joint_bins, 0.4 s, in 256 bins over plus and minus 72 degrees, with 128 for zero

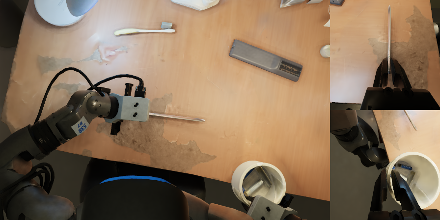R joints 72 -31 -36 -28 11 -24 67, -8 -228 96, 27 49 -83, 87 -49 -1, 10. L joints -37 45 -52 -16 -12 32 -45, 189 -6 17, -9 -68 -73, -99 13 0, 6. Camera 151 3 852, 5 -7 -100, -1 -100 7

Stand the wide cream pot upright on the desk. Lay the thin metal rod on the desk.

99 104 134 131 136 158 123 0 128 128 128 128 128 128 128 0
